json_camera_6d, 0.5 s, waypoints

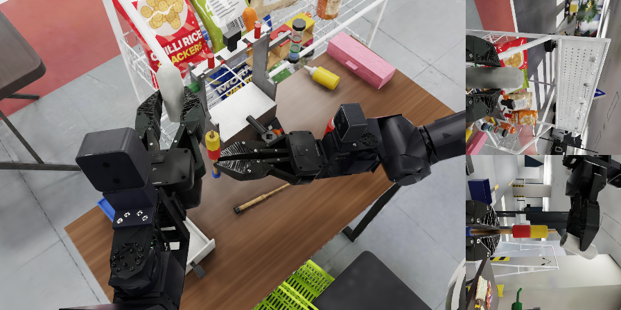R -20 11 651, -97 4 -24, -16 -86 49, 7. L -79 -81 530, 0 -78 63, 99 -11 -13, 31. Camera 774, -1 -49 -87
{"right": {"position": [-0.020, 0.011, 0.651], "rotation": [0.189, -0.512, -0.838, -0.161, -0.858, 0.488], "gripper": 0.007}, "left": {"position": [-0.079, -0.081, 0.530], "rotation": [-0.168, -0.616, -0.770, 0.986, -0.106, -0.131], "gripper": 0.031}}

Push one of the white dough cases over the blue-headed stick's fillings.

{"right": {"position": [-0.020, 0.011, 0.651], "rotation": [0.189, -0.512, -0.838, -0.161, -0.858, 0.488], "gripper": 0.000}, "left": {"position": [-0.031, -0.059, 0.523], "rotation": [-0.033, -0.246, -0.969, 0.995, 0.086, -0.056], "gripper": 0.000}}
